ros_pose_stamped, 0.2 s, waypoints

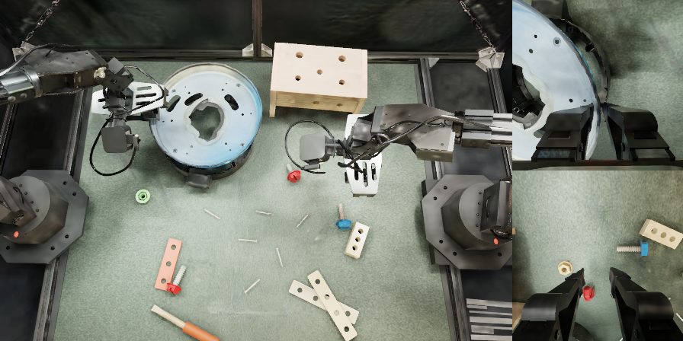R 78 -197 124, 1 -1 -100, -100 0 -1, 27. L 201 218 109, 4 -22 -98, 0 98 -22, 8. Camera -181 -7 887, 32 0 -95, 2 -100 0
right_pose: {position: {x: 0.0784, y: -0.1975, z: 0.1236}, orientation: {x: 0.706, y: -0.708, z: 0.007, w: 0.002}}
right_gripper: {position: 0.0267}
left_pose: {position: {x: 0.2013, y: 0.2184, z: 0.1086}, orientation: {x: -0.003, y: 0.994, z: -0.109, w: 0.018}}
left_gripper: {position: 0.0076}

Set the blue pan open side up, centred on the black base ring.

right_pose: {position: {x: 0.0775, y: -0.1981, z: 0.1238}, orientation: {x: 0.709, y: -0.705, z: 0.009, w: 0.004}}
right_gripper: {position: 0.0265}
left_pose: {position: {x: 0.1950, y: 0.2245, z: 0.0820}, orientation: {x: -0.010, y: 0.995, z: -0.096, w: 0.004}}
left_gripper: {position: 0.0000}
